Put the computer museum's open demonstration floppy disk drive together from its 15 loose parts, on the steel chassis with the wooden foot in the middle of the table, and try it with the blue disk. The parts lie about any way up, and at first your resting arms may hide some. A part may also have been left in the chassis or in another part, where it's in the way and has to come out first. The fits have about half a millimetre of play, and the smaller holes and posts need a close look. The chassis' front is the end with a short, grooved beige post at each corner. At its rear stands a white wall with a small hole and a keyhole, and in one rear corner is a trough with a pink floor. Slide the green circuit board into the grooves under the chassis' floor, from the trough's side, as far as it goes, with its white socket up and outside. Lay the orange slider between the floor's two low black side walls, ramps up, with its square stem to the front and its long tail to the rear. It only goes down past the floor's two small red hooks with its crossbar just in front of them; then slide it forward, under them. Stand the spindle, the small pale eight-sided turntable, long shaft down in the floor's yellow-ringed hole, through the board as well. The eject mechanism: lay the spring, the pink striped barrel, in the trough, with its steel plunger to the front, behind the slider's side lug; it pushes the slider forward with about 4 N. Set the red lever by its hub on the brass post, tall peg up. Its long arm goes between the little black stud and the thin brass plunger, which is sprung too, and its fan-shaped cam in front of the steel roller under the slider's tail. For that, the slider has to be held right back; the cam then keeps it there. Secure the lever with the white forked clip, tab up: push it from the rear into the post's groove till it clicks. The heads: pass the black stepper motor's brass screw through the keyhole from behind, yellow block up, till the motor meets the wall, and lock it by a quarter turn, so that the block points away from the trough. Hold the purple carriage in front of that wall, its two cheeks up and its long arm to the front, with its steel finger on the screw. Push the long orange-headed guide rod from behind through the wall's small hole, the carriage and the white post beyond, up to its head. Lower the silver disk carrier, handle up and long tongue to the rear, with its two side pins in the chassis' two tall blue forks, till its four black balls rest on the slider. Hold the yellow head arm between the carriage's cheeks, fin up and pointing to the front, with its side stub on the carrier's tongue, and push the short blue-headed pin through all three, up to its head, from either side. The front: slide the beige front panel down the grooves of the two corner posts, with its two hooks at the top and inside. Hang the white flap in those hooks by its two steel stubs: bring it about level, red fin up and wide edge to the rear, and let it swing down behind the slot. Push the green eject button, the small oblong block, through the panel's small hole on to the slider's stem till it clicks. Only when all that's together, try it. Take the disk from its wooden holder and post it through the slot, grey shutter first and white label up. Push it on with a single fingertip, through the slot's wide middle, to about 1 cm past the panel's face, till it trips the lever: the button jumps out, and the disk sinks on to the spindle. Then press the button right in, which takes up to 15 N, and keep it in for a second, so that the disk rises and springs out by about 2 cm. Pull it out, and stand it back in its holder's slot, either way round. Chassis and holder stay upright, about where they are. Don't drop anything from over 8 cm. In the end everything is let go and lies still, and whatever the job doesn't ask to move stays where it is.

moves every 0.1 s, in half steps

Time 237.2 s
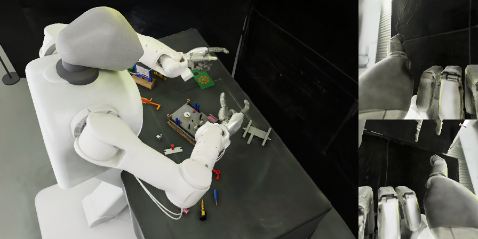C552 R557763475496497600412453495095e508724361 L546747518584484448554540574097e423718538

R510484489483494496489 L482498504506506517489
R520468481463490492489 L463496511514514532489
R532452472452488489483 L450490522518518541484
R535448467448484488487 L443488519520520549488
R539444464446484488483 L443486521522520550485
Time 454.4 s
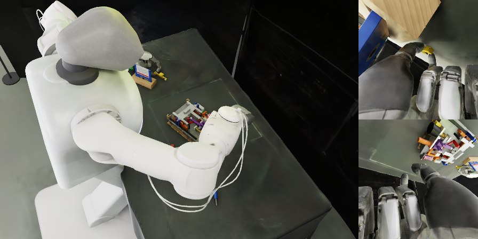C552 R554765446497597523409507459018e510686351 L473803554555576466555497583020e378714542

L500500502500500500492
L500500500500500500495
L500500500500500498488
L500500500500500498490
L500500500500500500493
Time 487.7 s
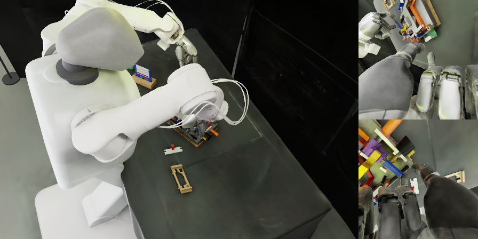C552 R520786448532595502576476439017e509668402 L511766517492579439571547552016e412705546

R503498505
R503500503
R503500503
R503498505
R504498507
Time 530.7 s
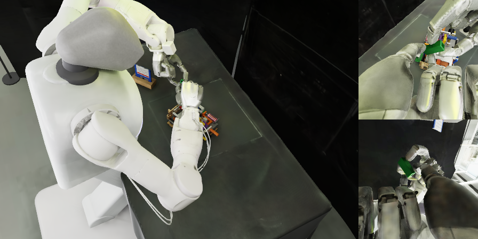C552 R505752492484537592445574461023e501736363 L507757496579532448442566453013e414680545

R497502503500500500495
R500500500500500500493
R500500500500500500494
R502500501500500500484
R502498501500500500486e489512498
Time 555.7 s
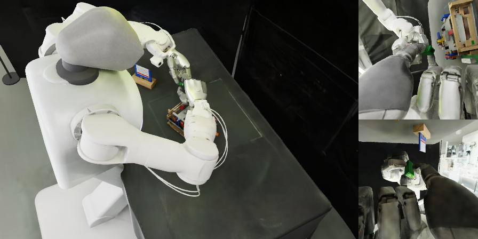C552 R505762496467558575459563433022e514717376 L504765500494529405580559513014e406716544

R500500500500500500491e494514493
R500504498500500500495
R500500500500500500487
R500500500500500500488
R502500500500500500491
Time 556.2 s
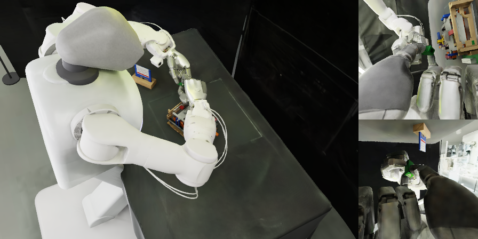C552 R505762496466557575459563434011e513719375 L504765500494529405580559513014e406716544

R500500500500500500491
R500500500500500500491
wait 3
L500500502500500500515
L500500502500500500515
L500500500500500500510
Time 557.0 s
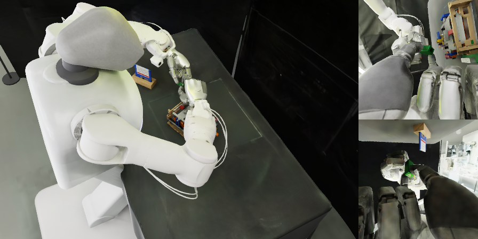C552 R505762496466557575459563434011e513719375 L504765500494529405580559513022e406716544

hold
hold
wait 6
L503494520
L504488542
R519516504485510497492 L511496547512496497500
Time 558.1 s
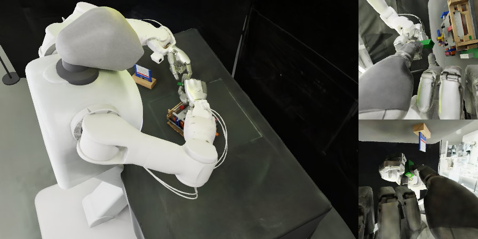C552 R506763496468559574458561433011e513718376 L504764505495531405580559515023e407716544

R539534509470520495492 L519508545521494495500
R551540515463524492492 L530524542536490494500
R557546515457528492492 L541536536549486491500
R561548517455530490492 L543540533553484490500
R559548517455530490492 L543542535553484490500
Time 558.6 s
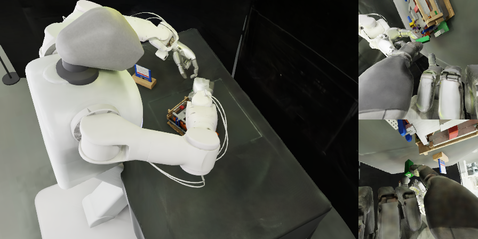C552 R521776500490586550444536426011e515712384 L514772516509566426580540545023e408714544

R557548517455530492492 L543542535553484490505
R557548517455528492492 L545540535551484488505
R557548517457528492492 L545540533551486488500
R556546518457528492492 L542542531551486490500
R542538515466522494492e474496584 L535534525541488492500
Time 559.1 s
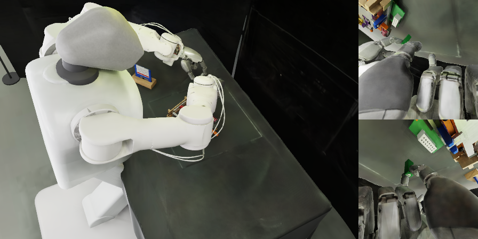C552 R537789504506599511426511434011e512711403 L526783526525591468573503568027e415716542

R530528514474516494492e471500570 L527526520534490494500
R516522509485508497492 L515512511518494496500
R499524504 L504502499
R500524498
R500522500
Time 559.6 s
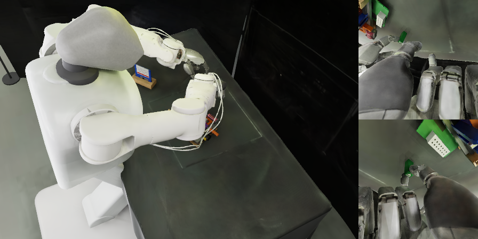C552 R541796505507600501422507437011e508713412 L529786528528594479571494570027e418717541

R500512500
Le504492501
Le504492501
hold
hold
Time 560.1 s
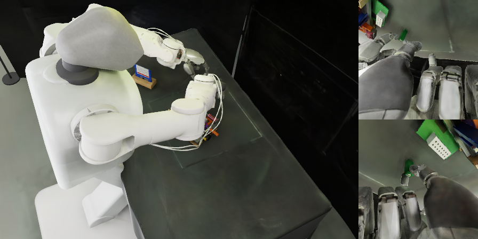C552 R540797505507600501422506437011e508714412 L529786528529594479571494570027e418717541

hold
hold
hold
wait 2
R500502500
R500504500
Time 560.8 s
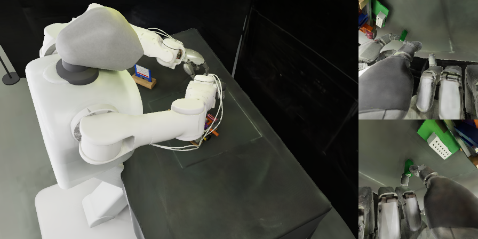C552 R540797505508600501422507437011e508714412 L528786528528594479571494570027e418716541

R500506500
R499506502
R499504502
hold
R500500500
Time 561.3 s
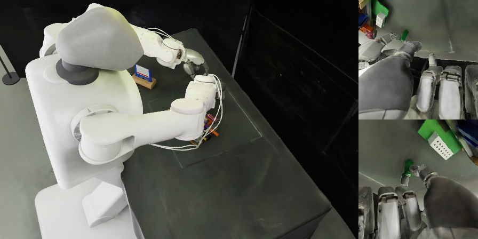C552 R541798505508600502422507437010e507714413 L529786528528594479571494570027e418716541

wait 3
R500500500500500500519
R500500500500500500519
R500500500500500500512
hold
hold
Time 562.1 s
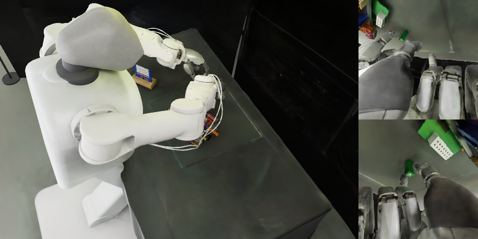C552 R541798505508600501422507437024e507714413 L529786528528594479571494570027e418716541

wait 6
R500486500
R500472500
R502460500
R502452500
R501444485
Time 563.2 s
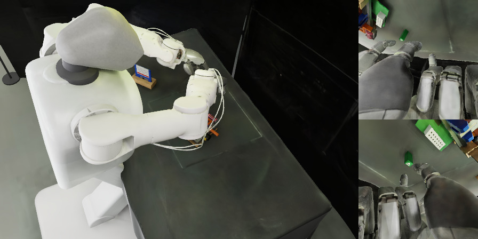C552 R540790505507600502423507437024e510709411 L529786528528594479571494570027e418716541

R498440472
R491434463498504500500 L509502477
R482430457 L520502454500502500500
R469434454497506503500 L524504443
R458442452493510506500e511444460 L524504443
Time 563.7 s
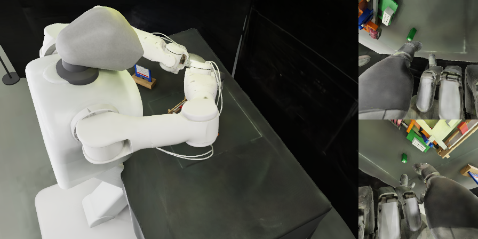C552 R533771494505600498420503440024e515695397 L533786518528594479571494570027e423718539

R454444451491512506500e505434470 L524504443500502500500
R456444453493512506500 L524506443
R456446453493510506500 L521506450500502500500
R459440454492510502500 L518504455e531496484
R465454463494508501500e456398506 L509502475e521490493
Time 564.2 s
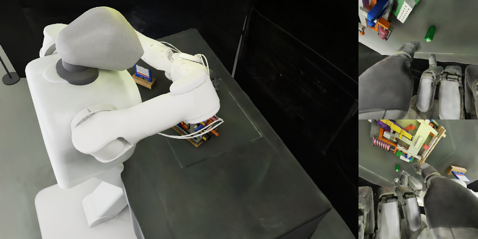C552 R520757481498600491414494449024e510667395 L538788505528593478573494569027e431720534

R473462471496506501500 L503498495
R484480485
R500494498
hold
hold
L503522497
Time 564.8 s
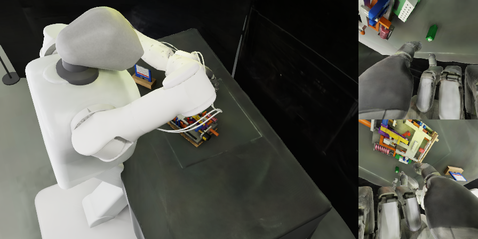C552 R518753478498599490413493451024e507659395 L539788505528593478572494569027e432720534

L509546494
L508544490500502500496
L504532491
L504524493
L505520495
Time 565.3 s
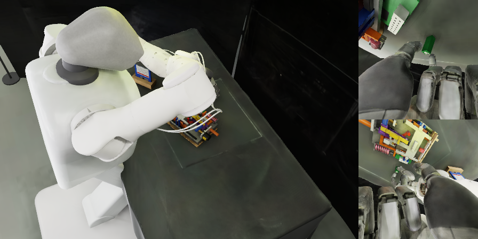C552 R518753478498599490413493451024e507659395 L540797504528593478573494569026e435724530

L501510498500500500492
L500502498500500500492
L500500498500500500493
L500502500e506490501
L500500500500500500487e506490501
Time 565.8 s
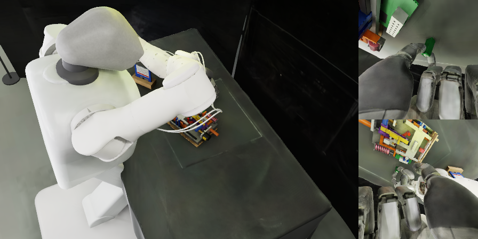C552 R518753478498599490413493451024e507659395 L540798503528593478573494569012e436723530

L500498500500500500489
L500500500500500500492
L500502500500500500492
L500480500500500500492
L500456500
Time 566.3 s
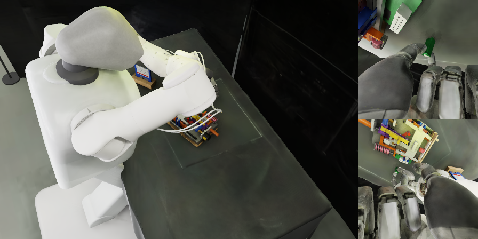C552 R518753478498599490413493451024e507659395 L540795503528593478573494568011e435722531

L500454502
L500456502
L500476502
L500494502e505488503
Le504490501
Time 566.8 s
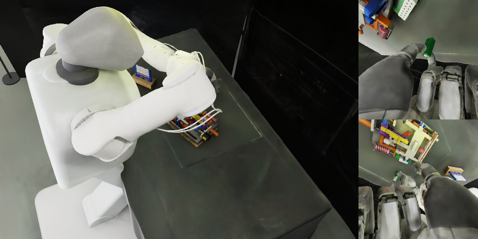C552 R518753478498599490413493451024e507659395 L540788503528594478573494569011e434718533

hold
hold
hold
L487472497494496501492
L474442494488492501492
L460426495480484501492
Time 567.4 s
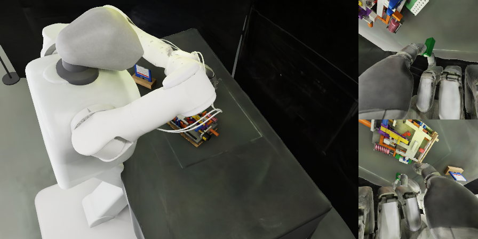C552 R518753478498599490413493451024e507659395 L536780501529592472569500572011e431714537

L451422493472478502492e499354529
L455440500463468500492e475416524
L455474494455466500492
L455496494453466503492
L457500493453464503492
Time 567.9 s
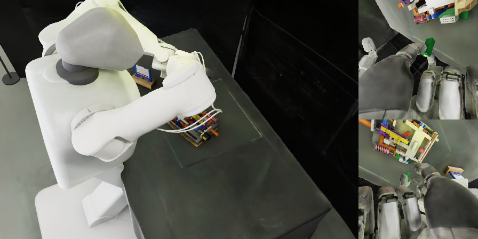C552 R518753478498599490413493451024e507659395 L524770499539576448545533583011e423700543

L455502492453464503492e462500513
L455502492453466503492e464496513
L459498493453466503492
L457502492453464503492
L455504492453464503492
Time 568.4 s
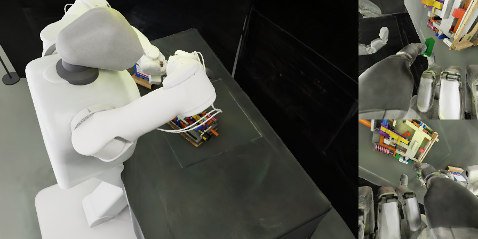C552 R518753478498599490413493451024e507659395 L512770496558549435518570569011e410704546

L455504492453464503492
L455502492454464505492e449520502
L455504492454466505492e449518500
L457502492453466503492
L455504492453464503492
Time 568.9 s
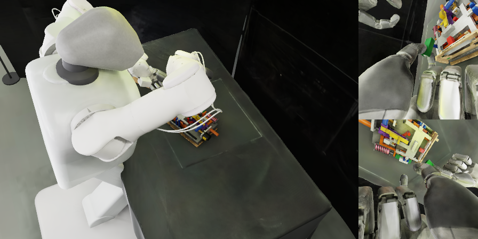C552 R518753478498599490413493451024e507659395 L500770493578522442498594533011e396711546

L451526491455466502492
L448546488455468502492
L452570489468478503492
L461590491480486503492
L469576491486490501492
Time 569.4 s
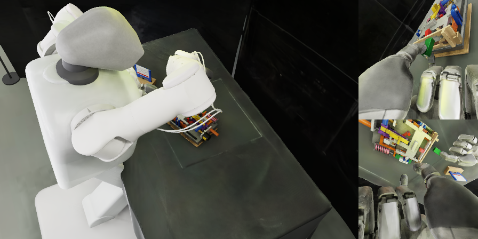C552 R518753478498599490413493451024e507659395 L488786491590508457493600502011e389719543

L475558491490492502492
L495538487494496501492
L512520481
L510508489
L501502498
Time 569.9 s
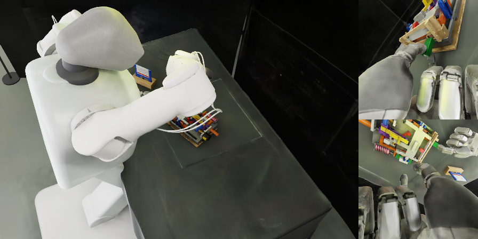C552 R518753478498599490413493451024e507659395 L488794488591506458492600498011e392724541

hold
hold
L501502498
L505502497499502502492
L505502497497504505492
L505500497
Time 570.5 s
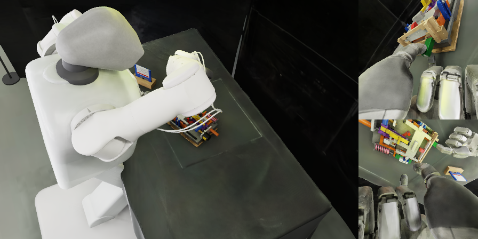C552 R518753478498599490413493451024e507659395 L489794487590508457490599497011e392724541

L503500497
L503500495
L505500495
L505500495
L505500497
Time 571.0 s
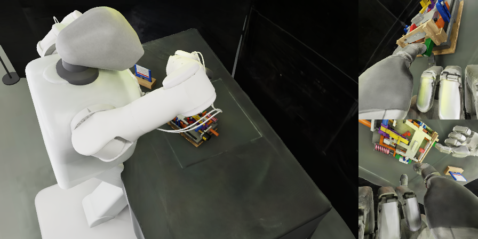C552 R518753478498599490413493451024e507659395 L490794486590508457490599497011e393725541

L505500495
L505500495
L505500495
L503500497
L503500497
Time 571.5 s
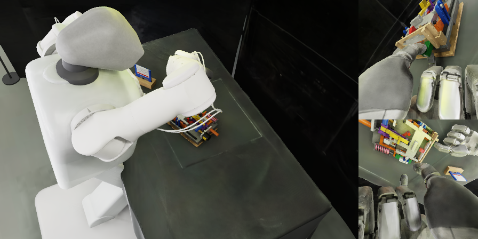C552 R518753478498599490413493451024e507659395 L491794485590508457490599497011e395726540

L503500497
L505500495
L505500495
L505500495
L505500495
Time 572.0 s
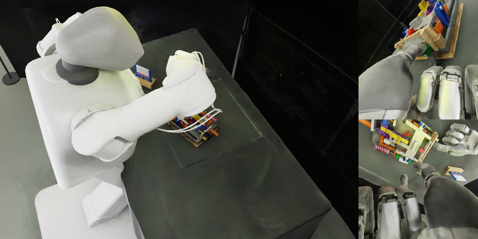C552 R518753478498599490413493451024e507659395 L492794484590508457490599497011e396727540

L505500495
L503500497
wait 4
L501500498
L505500495
L503500497
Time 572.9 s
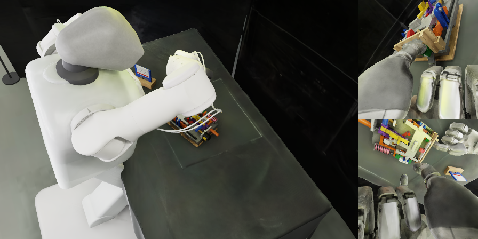C552 R518753478498599490413493451024e507659395 L493794483590508457490599497011e396727539

L500500500
hold
hold
hold
L501500498
L503500497
L500500500
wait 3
L500498500500500500514
L500498500500500500510
hold
hold
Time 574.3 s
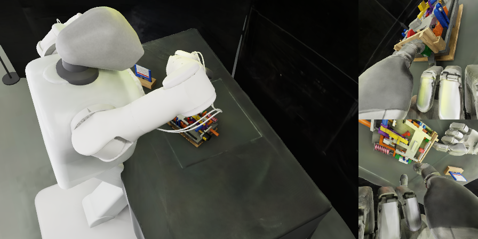C552 R518753478498599490413493451024e507659395 L493794483590508457490599497016e396727540

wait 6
L492500508
L483500516
L476502522
L473502525
L481492517501506514505
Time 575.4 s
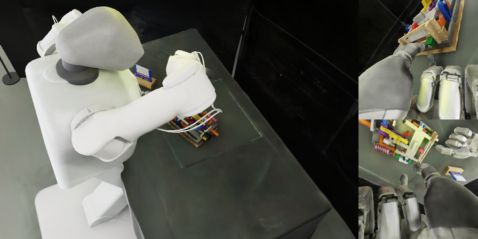C552 R518753478498599490413493451024e507659395 L489793487589510456487599497016e393723541

L492480508501512529505
L503478503500512527500
L506482499501510520500
L508490492500504510500
L512498489
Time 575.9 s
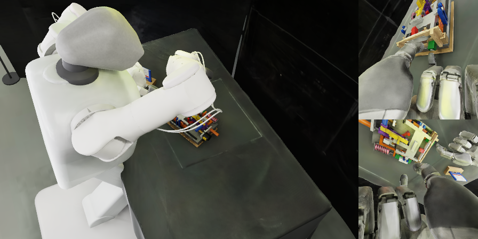C552 R518753478498599490413493451024e507659395 L490789486582525449470595499019e394718543

L506502492
hold
hold
hold
L502502501
L506502501
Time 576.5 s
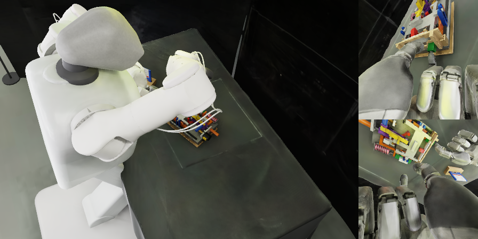C552 R518753478498599490413493451024e507659395 L490789486582525449470595499019e396719543

L505502497
L503500497
L501500498
L501500498
L503500497
